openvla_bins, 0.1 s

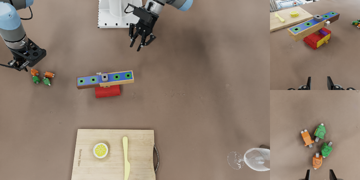R -484 -111 824, -26 41 88, -50 72 -48, 44. L 2 -207 868, -42 80 44, -82 -54 20, 38. Camera 803, 4 -39 -92

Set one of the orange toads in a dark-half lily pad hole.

128 129 131 128 127 128 128 128 128 128 128 128 128 109
